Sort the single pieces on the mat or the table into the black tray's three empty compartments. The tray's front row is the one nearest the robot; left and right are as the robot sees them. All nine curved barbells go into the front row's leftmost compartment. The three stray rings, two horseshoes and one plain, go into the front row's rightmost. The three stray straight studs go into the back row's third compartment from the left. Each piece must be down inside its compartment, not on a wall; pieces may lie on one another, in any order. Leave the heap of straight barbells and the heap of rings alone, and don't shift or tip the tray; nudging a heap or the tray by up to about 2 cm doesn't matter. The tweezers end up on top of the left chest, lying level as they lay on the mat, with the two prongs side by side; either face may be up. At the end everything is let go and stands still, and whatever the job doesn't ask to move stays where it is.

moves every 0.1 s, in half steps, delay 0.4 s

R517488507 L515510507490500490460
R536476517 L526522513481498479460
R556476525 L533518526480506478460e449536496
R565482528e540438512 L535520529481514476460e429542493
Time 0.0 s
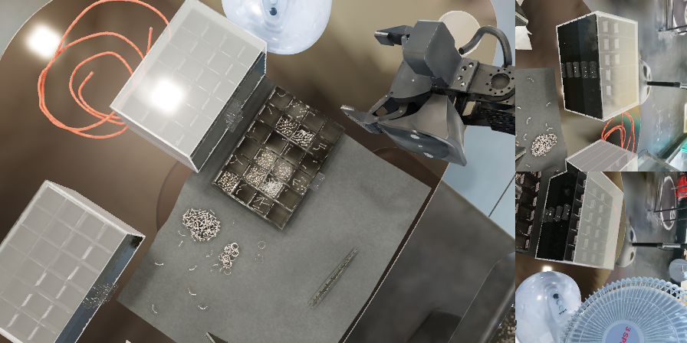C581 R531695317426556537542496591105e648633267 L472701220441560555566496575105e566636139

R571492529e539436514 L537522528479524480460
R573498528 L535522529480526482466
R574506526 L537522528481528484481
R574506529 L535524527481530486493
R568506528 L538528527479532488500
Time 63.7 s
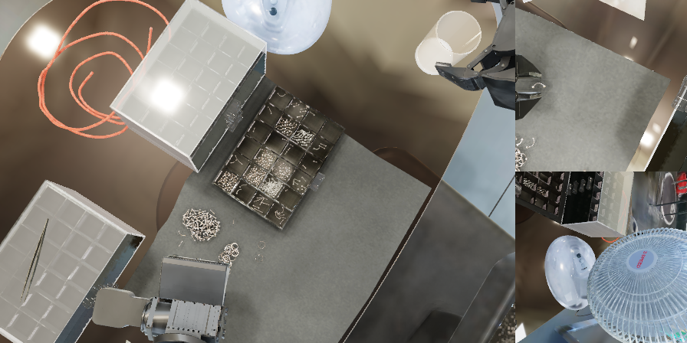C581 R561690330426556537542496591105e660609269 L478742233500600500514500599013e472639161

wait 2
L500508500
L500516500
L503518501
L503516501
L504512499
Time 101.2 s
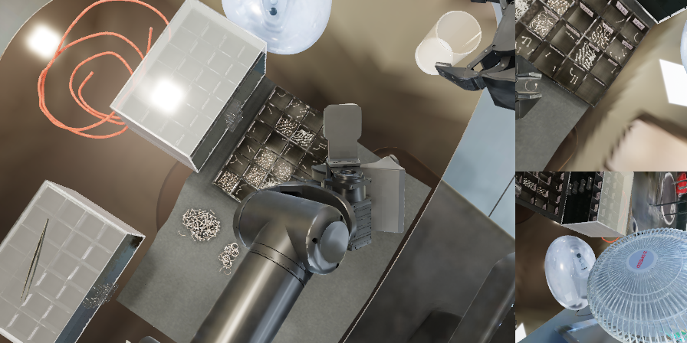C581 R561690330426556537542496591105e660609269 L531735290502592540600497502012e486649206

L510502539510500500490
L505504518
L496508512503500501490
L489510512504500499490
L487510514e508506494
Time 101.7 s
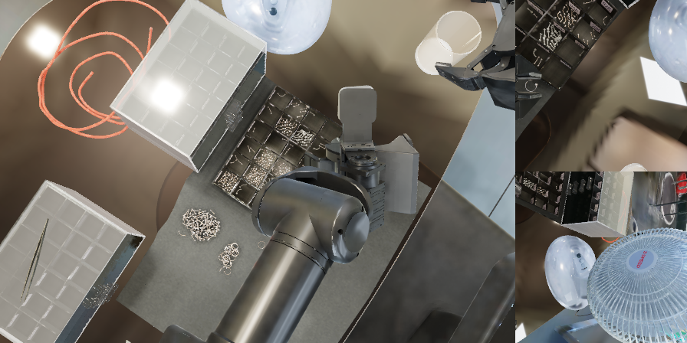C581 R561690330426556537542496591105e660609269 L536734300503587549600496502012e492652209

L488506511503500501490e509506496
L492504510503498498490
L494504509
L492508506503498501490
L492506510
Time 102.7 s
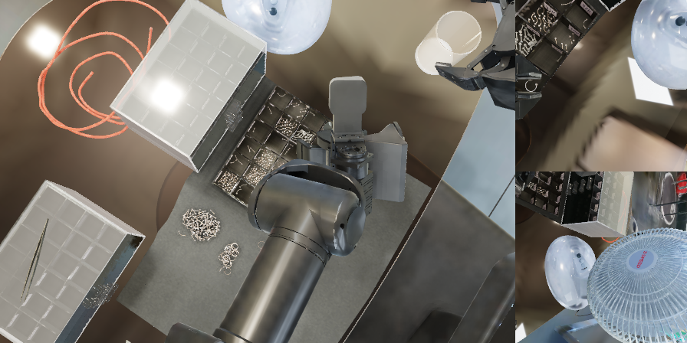C581 R561690330426556537542496591105e660609269 L533737306503584554600495502012e494652210

hold
hold
hold
hold
L484494477491500501500
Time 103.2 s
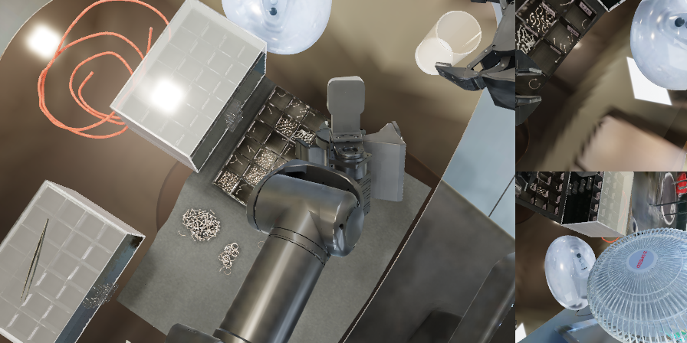C581 R561690330426556537542496591105e660609269 L532737307503584555600495502020e494652210

L471488454483498500500
L459486451483496500500
L459490451483496500500
L459498448483498500500
L460498450484498501500
L459498448482496503500e487500475
L461498447483496500500e490502475
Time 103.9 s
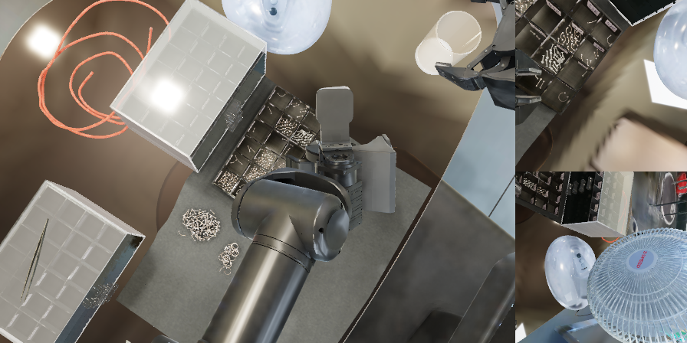C581 R561690330426556537542496591105e660609269 L528736298502589546600495504020e490651207

L462498449482496498500
L461500447483496500500
L459498448483496500500
L457500445481496501500
L459502451483496500500
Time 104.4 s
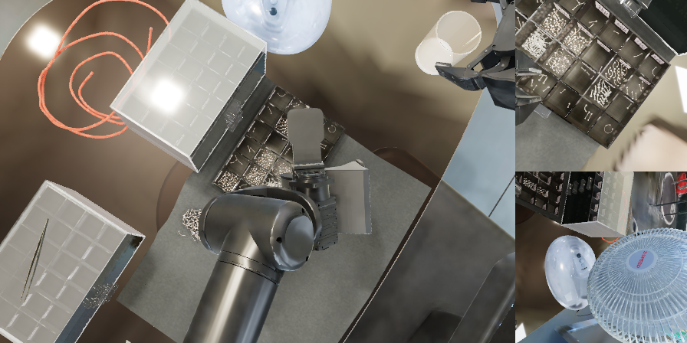C581 R561690330426556537542496591105e660609269 L518737282501596529600497507020e485650201

L462504456484496501500
L470504467490498502500
L480506478493498500500
L482510478492498498500
L482512481492498498500
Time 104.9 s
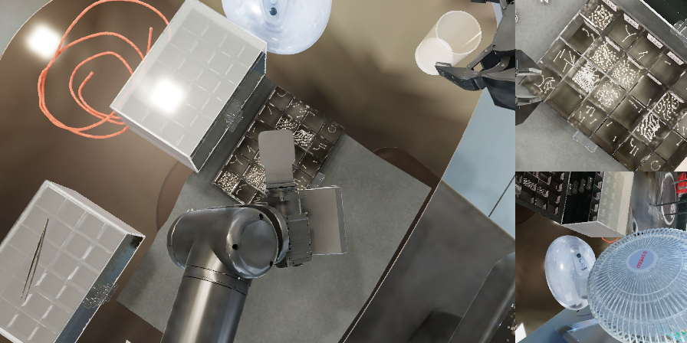C581 R561690330426556537542496591105e660609269 L509737268501599512600498510020e481649197

L484510484493498500500
L488506486
L493504493
L494506495496500501500
L494508495
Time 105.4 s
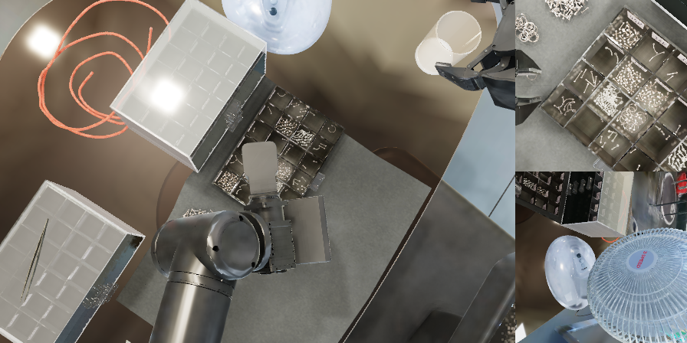C581 R561690330426556537542496591105e660609269 L505740261501600505599499511020e479648196

L493510493496498501500
L492510491
L495506496
hold
hold
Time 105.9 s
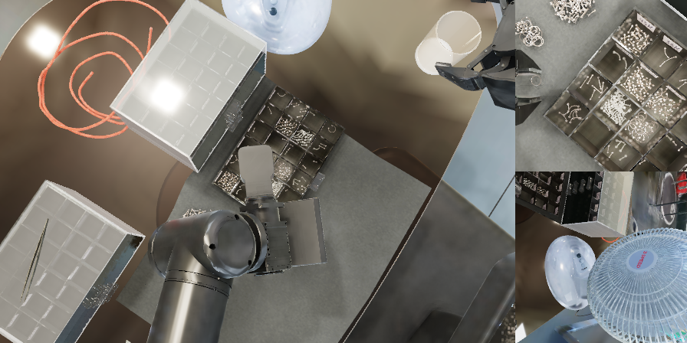C581 R561690330426556537542496591105e660609269 L503741260500600502599499511020e479648196

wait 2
L497510499
L496518501
L497516499
L500512500
L500510500
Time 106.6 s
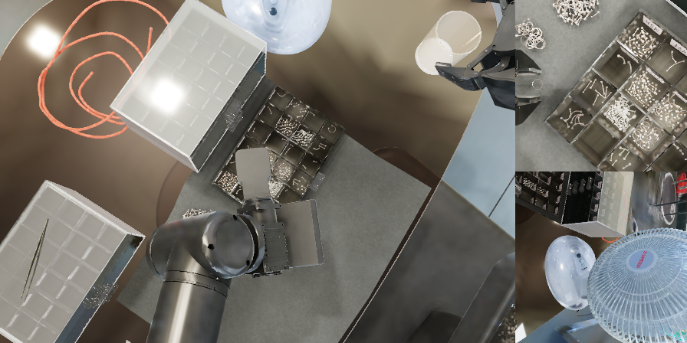C581 R561690330426556537542496591105e660609269 L502743258500600501599500512020e480648197

L500506500
L500504500498500501479
L500502500498500501479
L503500498499500498488
L503498498499500498489
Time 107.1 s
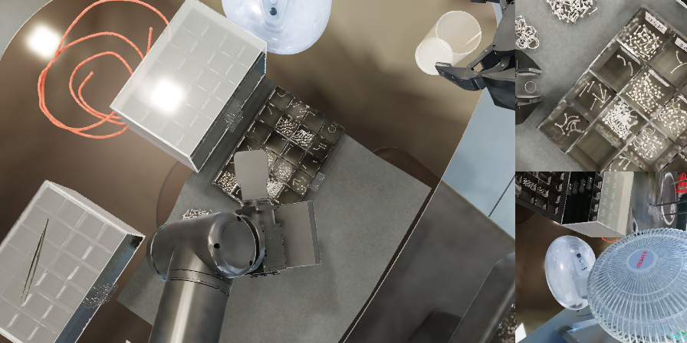C581 R561690330426556537542496591105e660609269 L502746258500600501599500512020e480648197

L502498499499500498490
L500500500500500500489
L500486500
L498472501
L499456503
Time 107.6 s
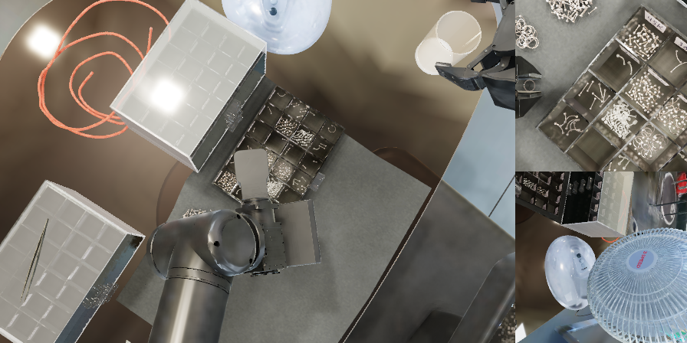C581 R561690330426556537542496591105e660609269 L502746258500600500599500512011e480648198

L498446504
L497464507
L497486507
L498496501
hold
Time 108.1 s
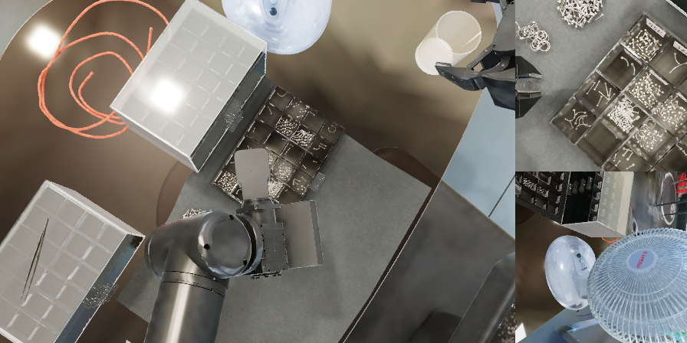C581 R561690330426556537542496591105e660609269 L502740257500600499599500512011e479647196

hold
hold
hold
hold
L522496507506502501490
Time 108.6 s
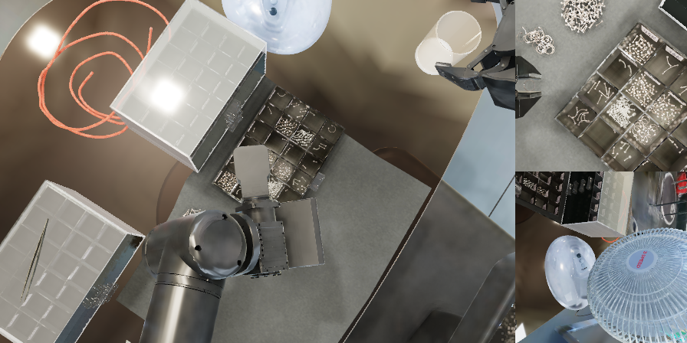C581 R561690330426556537542496591105e660609269 L502737258500600500599500512011e478647195

L546494510513504501490
L565494520516506499490
L565496528516506499490
L560496544517506500490
L554500550517506500490
L549500556519506499490
L544502557519506499490
L544500557517506500490
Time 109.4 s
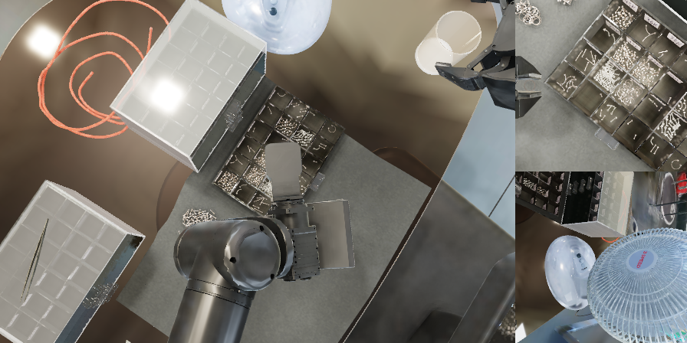C581 R561690330426556537542496591105e660609269 L511736263499599510600500509011e481650193

L543502555517506500490
L543504555517506500490
L540504555516506499490e534512520
L543504555516506499490e535512522
L541502556517504500490
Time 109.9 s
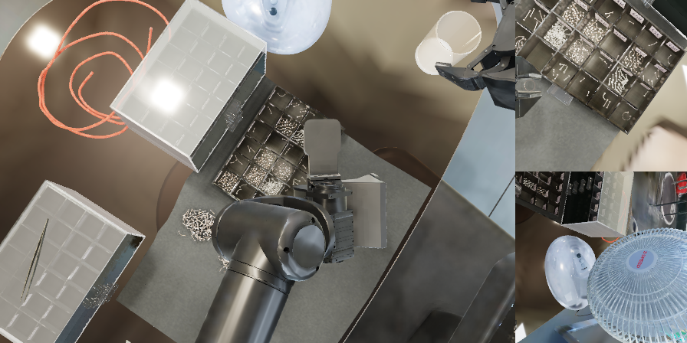C581 R561690330426556537542496591105e660609269 L524735279500596529600499503011e487652199

L526502533510502500490
L517504527507502500490
L511504536510504500490
L516502540510504500490
L506504520
